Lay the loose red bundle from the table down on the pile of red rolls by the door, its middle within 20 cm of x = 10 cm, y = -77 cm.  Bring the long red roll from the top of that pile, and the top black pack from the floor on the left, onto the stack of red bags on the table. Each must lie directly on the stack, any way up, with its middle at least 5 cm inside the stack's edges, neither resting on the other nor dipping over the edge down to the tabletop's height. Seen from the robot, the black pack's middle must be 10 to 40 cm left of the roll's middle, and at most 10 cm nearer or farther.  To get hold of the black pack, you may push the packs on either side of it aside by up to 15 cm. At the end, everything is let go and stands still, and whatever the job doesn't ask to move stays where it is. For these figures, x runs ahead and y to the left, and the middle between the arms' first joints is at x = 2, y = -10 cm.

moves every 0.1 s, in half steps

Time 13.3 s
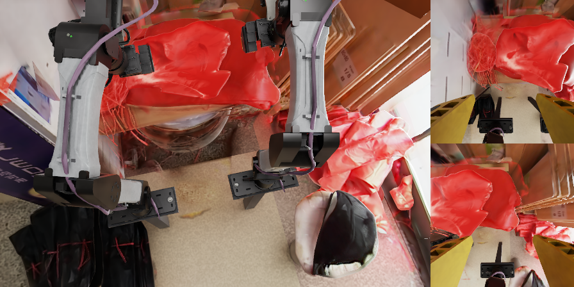C568 R529646379489586549598500521094 L441648360489588547598501520095

R495510513502484502500
R488520528504468503500
R482530541503454505500
R476532548505446505500
R474530550507442507500
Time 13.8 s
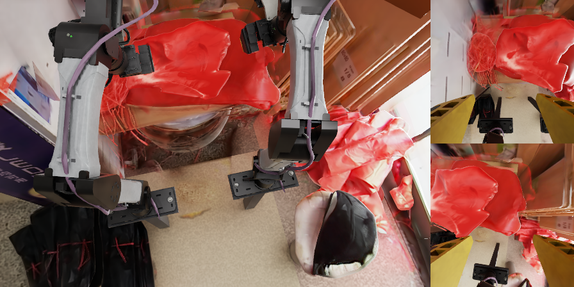C568 R528651384479586546592502538094 L441648360489588547598501520095

R472526548509440508500
R471526545511438508500
R469528545510438510500
R469530543510438510500
R471534543510438510500
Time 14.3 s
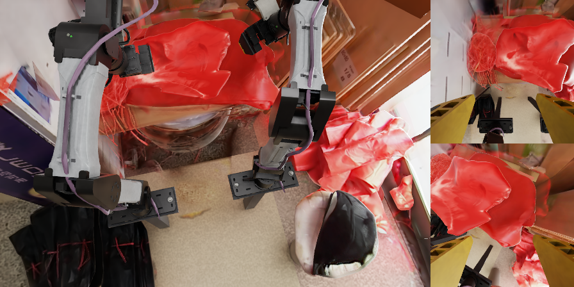C568 R525658392463585538577505564094 L441648360489588547598501520095

R471536543512438511500
R473536544514438511500
R474540542514438511500
R474544542514438513500
R475542536512442512500
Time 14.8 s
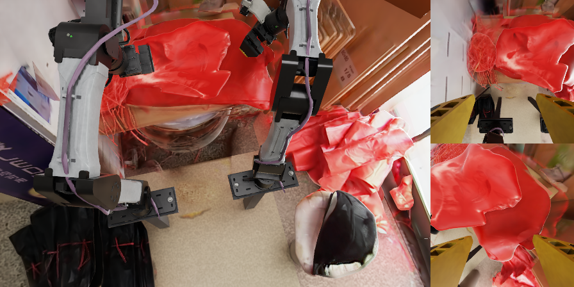C568 R521669401448582525549505587094 L441648360489588547598501520095

R476536530510450512500
R478526520510456512500
R480510506506468511500
R482508500504474511500
R482508499500478510500
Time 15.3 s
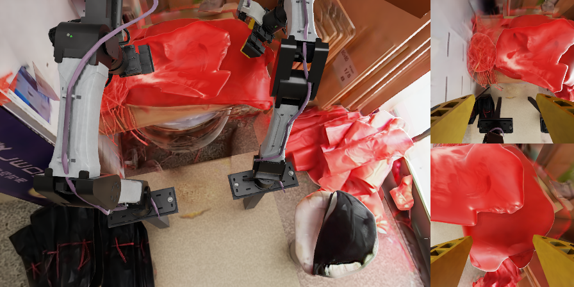C568 R520677407441579517527500596094 L441648360489588547598501520095

R484510501498478510500
R484512501496480509500
R484512497494482509500
R483510493494484511500
R483508495494484511500
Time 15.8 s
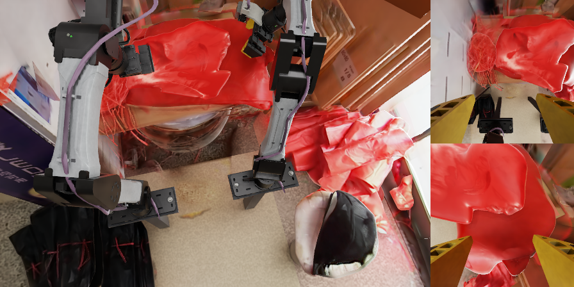C568 R519680410440579512518498598094 L441648360489588547598501520095

R483506493494486511500
R483502491494488509500
R485498485494492509500
R485494485492494509500
R484494487492496509500
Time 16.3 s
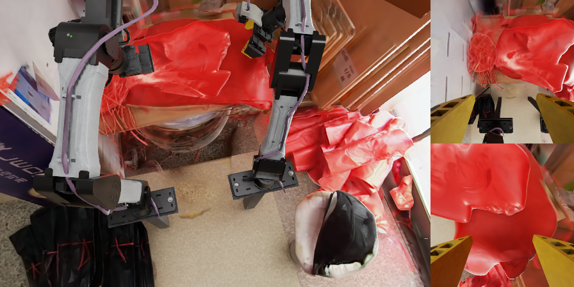C568 R519681410439578510514498599094 L441648360489588547598501520095

R484494487492496509500
R486498487492496509500
R490500490495498507500
R493500495
R496500497
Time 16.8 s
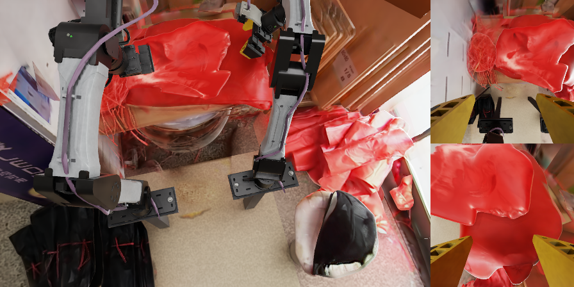C568 R518681409436576507512501599094 L441648360489588547598501520095

hold
hold
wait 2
R494530501499500494500
R487558502498498489500
R483578505499498485500
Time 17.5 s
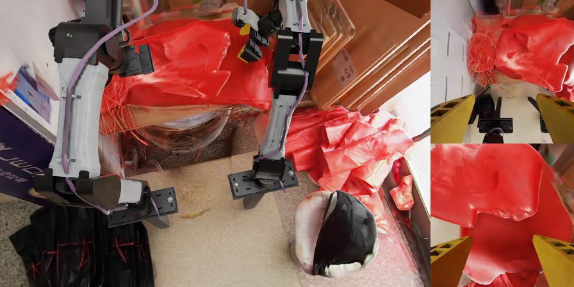C568 R515686407435576503510504599094 L441648360489588547598501520095

R485580513504498480500
R478562520505502483500
R469542523507504485500
R461522521507506487500
R460512517504506491500
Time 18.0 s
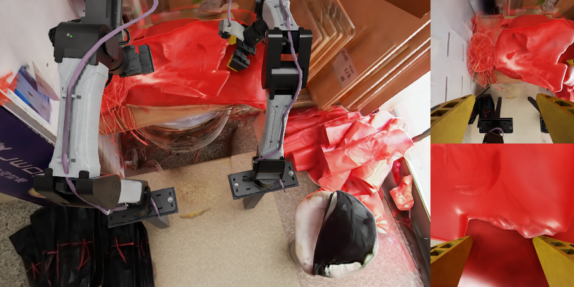C568 R507696408440580502507503600094 L441648360489588547598501520095

R456506508503506493500
R451504503503506494500
R444504495503506494500
R436502494505506495500
R430502495505506495500
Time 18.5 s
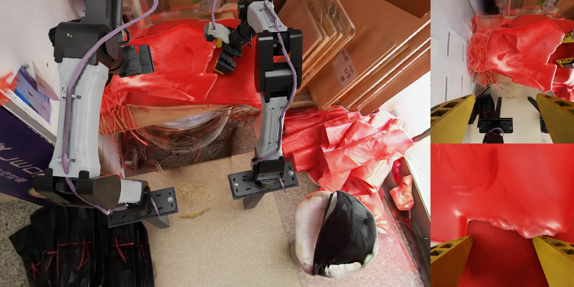C568 R495697406440580501507504600094 L441648360489588547598501520095

R430502495507506493500
R455502501507506493500
R480500508507506493500
R522468512505516493500
R549434510506524491500
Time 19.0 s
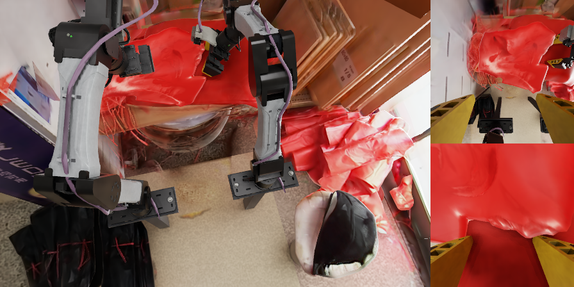C568 R488697403441581500508505600094 L441648360489588547598501520095

R572402506506534491500
R586374500508542491500
R589370493508550491500
R584382478506554491500
R579400469502558490500
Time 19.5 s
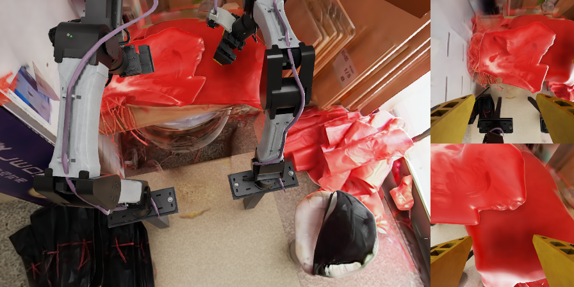C568 R500677401445582516531502595094 L441648360489588547598501520095

R578412466500560492500
R580420465496562491500
R582424465496562491500
R582422465496562491500
R584412467500562492500
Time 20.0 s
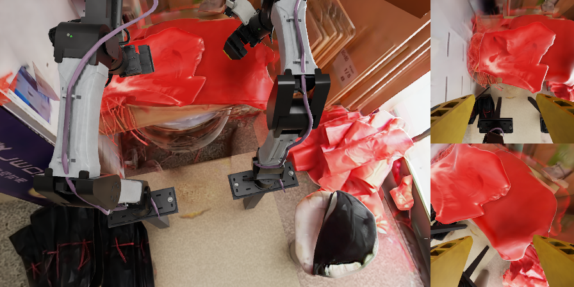C568 R513663394455584529560505580094 L441648360489588547598501520095

R563430480503548493500
R543454488505532493500
R525478497503520494500
R522486504503514494500
R519484508507512493500
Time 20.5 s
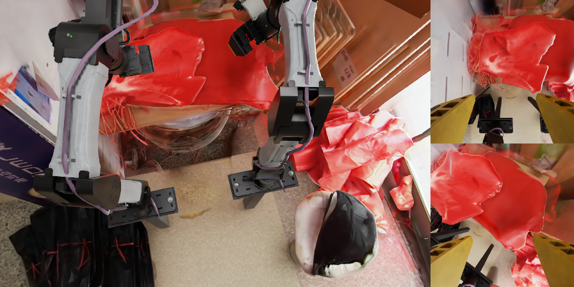C568 R517658391459585533570506571094 L441648360489588547598501520095

R518484510509510494500
R517482509509508494500
R513482509509506496500
R507484507509502498500
R503490505506500499500
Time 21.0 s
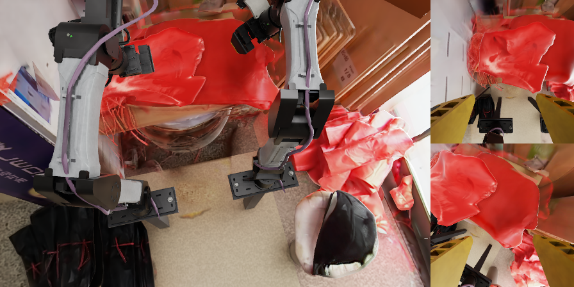C568 R519656391464585537574502568094 L441648360489588547598501520095

R499498504
R500500502
hold
hold
hold
R522502490498514500500
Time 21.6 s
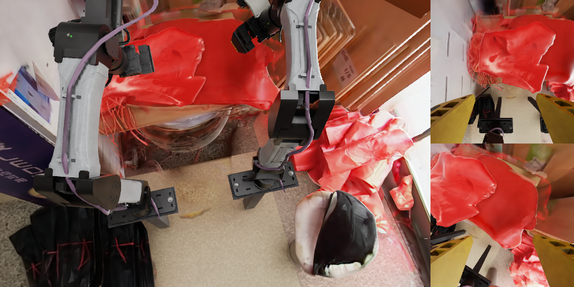C568 R520655392464585538574501567094 L441648360489588547598501520095

R547502481498530500500
R565504470498544500500
R570506465496550501500
R572508467496552501500
R573512471494552501500
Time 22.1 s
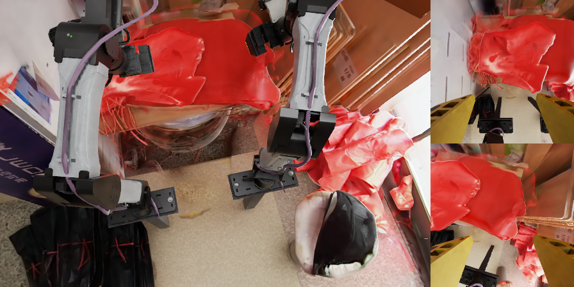C568 R532654386476585547589500545094 L441648360489588547598501520095

R573514471494552501500
R571514471494552501500
R571512469494552501500
R574512467494554501500
R574512467494554501500
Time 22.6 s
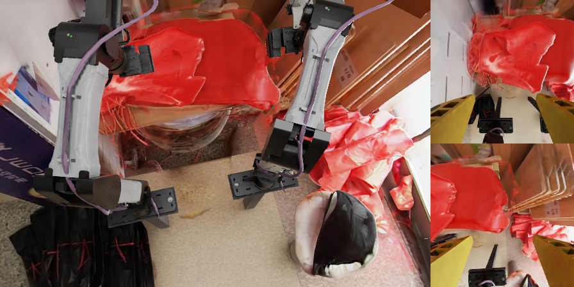C568 R546654381491585552599501517094 L441648360489588547598501520095

R574514467493554503500
R572514467495552503500
R574516467495552503500
R572518465494552501500
R574520465494552501500
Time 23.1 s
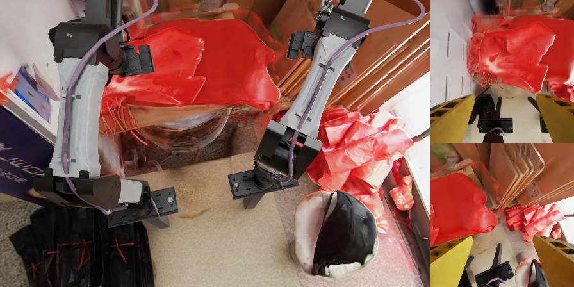C568 R562654374510586550598501479094 L441648360489588547598501520095

R574530464492552500500
R577540460492552500500
R552534473494536499500
R550538473492534498500
R554544472493534497500
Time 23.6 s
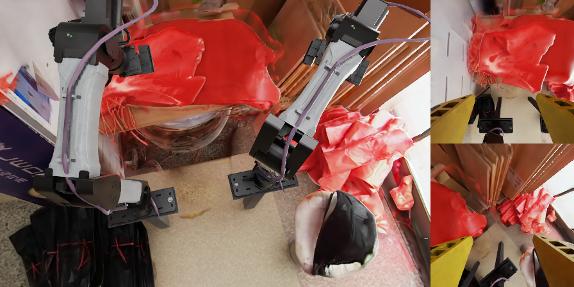C568 R573659368521588543590500456094 L441648360489588547598501520095

R552544471492534498500
R555552468490534498500
R555556470493534497500
R556562466491534496500
R557566466488534498500
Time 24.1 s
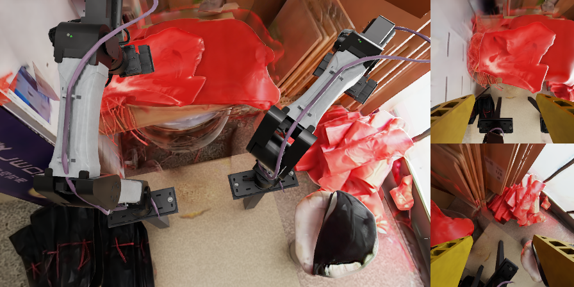C568 R584670360530590532577497436094 L441648360489588547598501520095

R559564467489532496500
R562572465489534496500
R543560476490524498500
R543560480490522498500
R547564481490524498500
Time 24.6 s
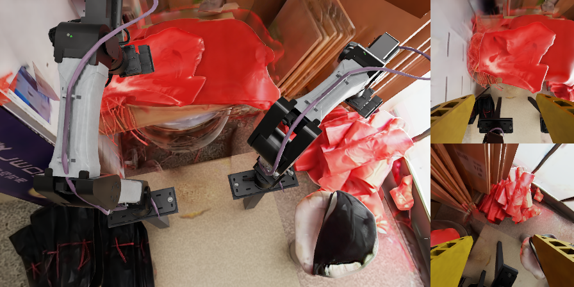C568 R592679355535591523567493426094 L441648360489588547598501520095

R552582471486528499500
R539568475488522500500
R539568479488520498500
R540570483491520496500
R545588480488524498500
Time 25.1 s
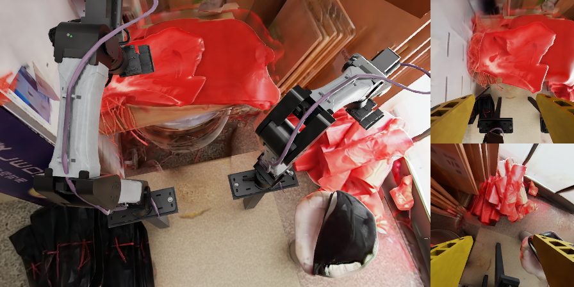C568 R600692351537592512555488418094 L441648360489588547598501520095

R534574482490520500500
R531572486490516498500
R533574490493516497500
R535592488490516500500
R525578487490514500500
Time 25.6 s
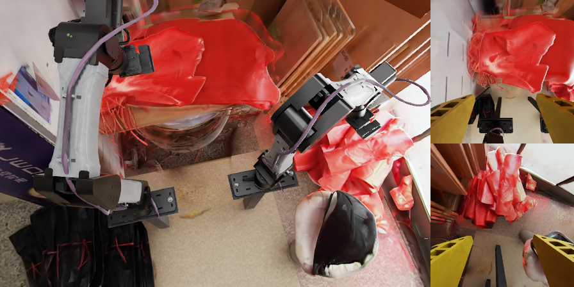C568 R606706349537593504548485414094 L441648360489588547598501520095

R524576490490512498500
R524578494493512497500
R525596495490512500500
R514580491491510502500
R516578491492510500500
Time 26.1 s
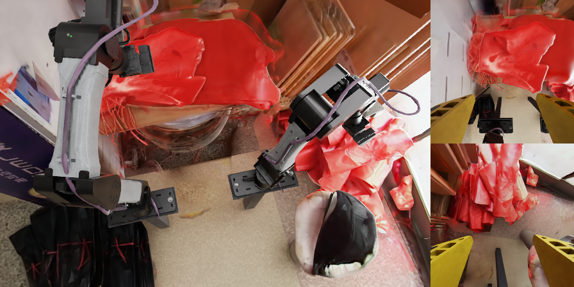C568 R610720350536593500544483412094 L441648360489588547598501520095

R520578494492510498500
R522596494490510500500
R512580490490510500500
R514574491492510498500
R520574492493510497500
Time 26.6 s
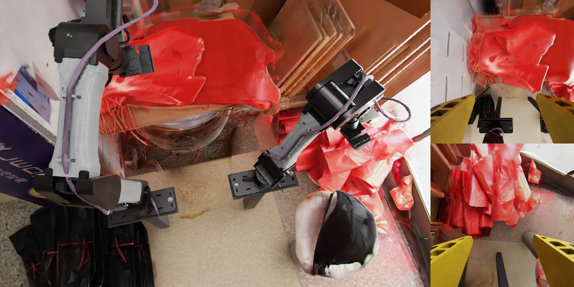C568 R613734351536593496541480411094 L441648360489588547598501520095

R520594492490510500500
R514576491490510500500
R520570494492510498500
R525570497493510497500
R527584497492510498500
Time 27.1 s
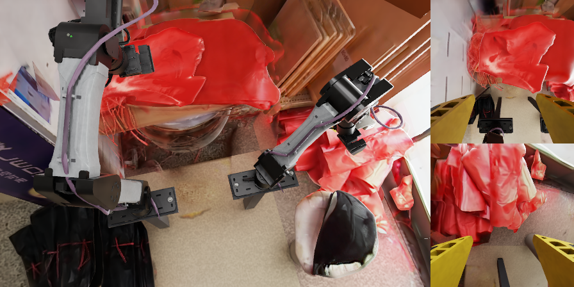C568 R617748351535593492538478410094 L441648360489588547598501520095

R514576491490508500500
R507566487490508500500
R509554487492508498500
R508552489492508498500
R503550486492508500500
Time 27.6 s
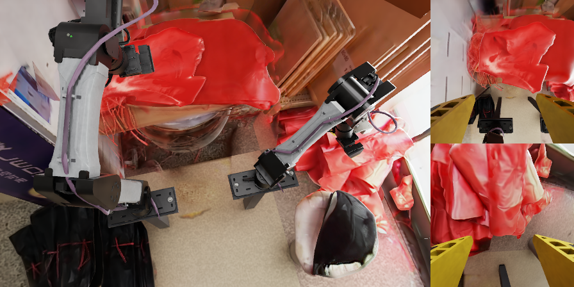C568 R620758352535593490535477409094 L441648360489588547598501520095

R499546484489506502500
R497542483489506502500
R495538483489506502500
R492538480491506502500
R492538480491506504500
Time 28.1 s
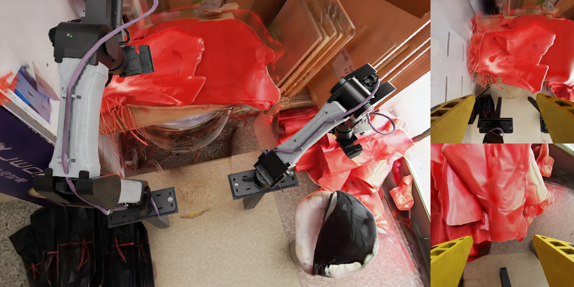C568 R622763353535593488533476409094 L441648360489588547598501520095

R492538480491504504500
R490534480489504504500
R486528479489504504500
R484524479491504504500
R483522480491504504500
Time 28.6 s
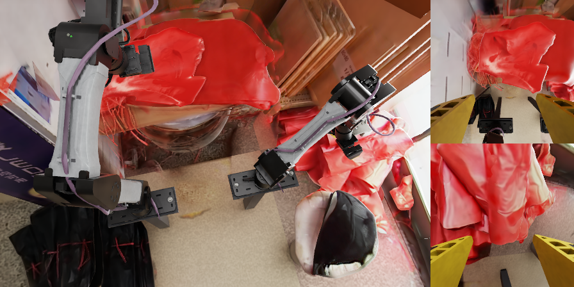C568 R623764353535593488533476409094 L441648360489588547598501520095

R483522480491504504500
R483522480491502504500
R485520483491502504500
R488512488493502503500
R493504493
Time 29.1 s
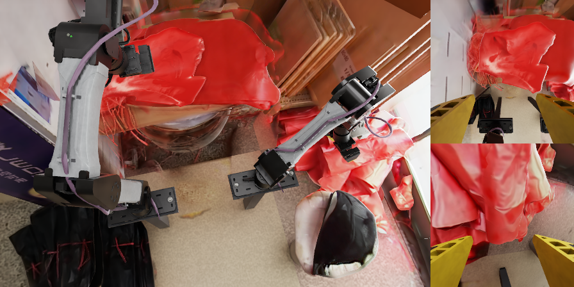C568 R621767350533593484532473409094 L441648360489588547598501520095

R496500497
R496500497
hold
hold
hold
R503520482513496505500
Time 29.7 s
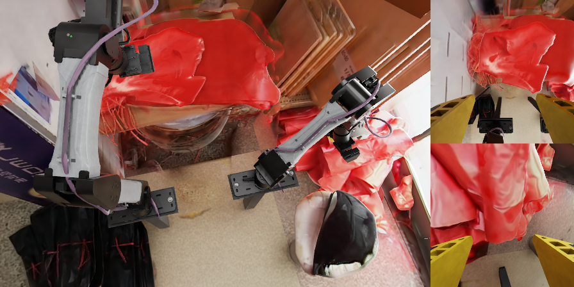C568 R621767350533593483531473409094 L441648360489588547598501520095

R509540463524492511500
R512558447532488514500
R516566448538484515500
R515562474533480508500
R517554497530478504500
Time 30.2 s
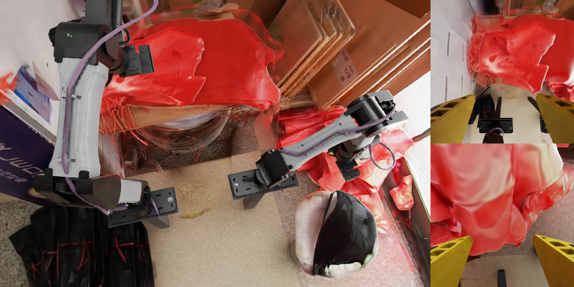C568 R623778336524597496531489406094 L441648360489588547598501520095

R516544511520480500500
R521538516517482497500
R524534513513486494500
R524536505509490494500
R516524503507492495500
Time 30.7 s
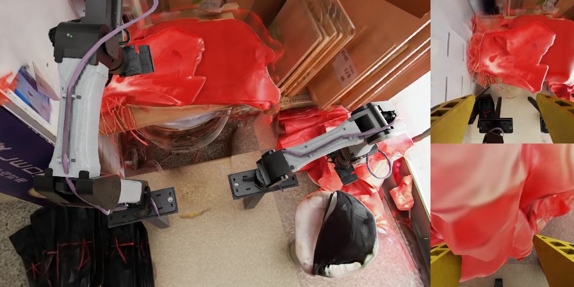C568 R624786336523597502537494407094 L441648360489588547598501520095

R513512509507494495500
R512500511507494495500
R514498513507494495500
R510498510507494497500
R508498510507494497500
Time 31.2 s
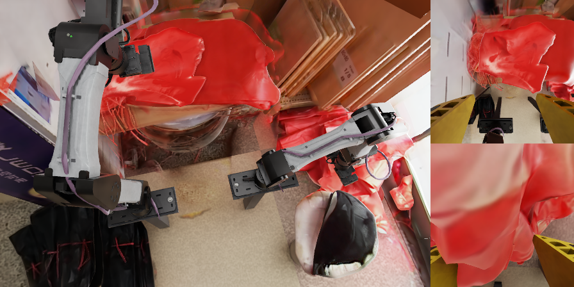C568 R625788336524597503537494407094 L441648360489588547598501520095

R507500507507494497460
R503500505504496499460
R502500502502498500460
R502500502502500500460
R502500502500500500460
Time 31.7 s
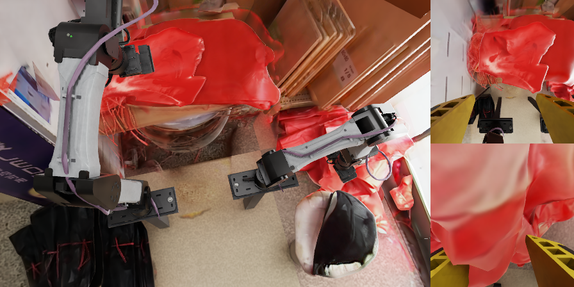C568 R625788336524597506539496408071 L441648360489588547598501520095

R502500502500500500460
R500474502
R498450502
R496418511500500498490
R500388520503502496490
R521364539504504489490
